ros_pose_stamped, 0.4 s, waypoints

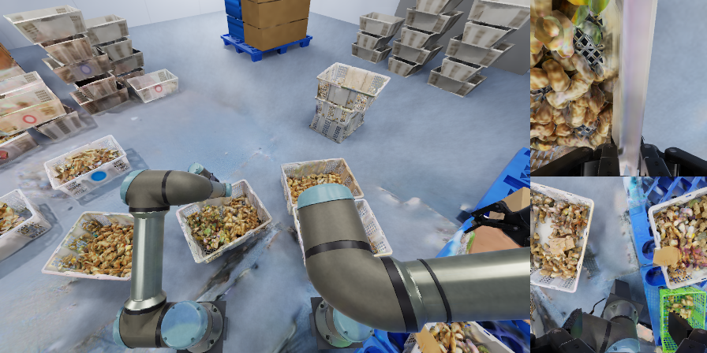R 111 -527 745, -6 19 -98, -94 -34 -1, 88. L 716 264 158, 18 -32 -93, 86 51 -1, 17. Camera -41 8 1238, 63 -1 -78, -3 -100 -1
right_pose: {position: {x: 0.1111, y: -0.5273, z: 0.7452}, orientation: {x: -0.814, y: 0.572, z: 0.080, w: 0.060}}
right_gripper: {position: 0.0876}
left_pose: {position: {x: 0.7159, y: 0.2641, z: 0.1580}, orientation: {x: 0.486, y: 0.854, z: -0.096, w: 0.159}}
left_gripper: {position: 0.0166}

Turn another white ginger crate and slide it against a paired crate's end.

right_pose: {position: {x: 0.1110, y: -0.5272, z: 0.7449}, orientation: {x: -0.814, y: 0.573, z: 0.081, w: 0.061}}
right_gripper: {position: 0.0875}
left_pose: {position: {x: 0.7237, y: 0.2512, z: 0.1618}, orientation: {x: 0.498, y: 0.846, z: -0.098, w: 0.164}}
left_gripper: {position: 0.0001}
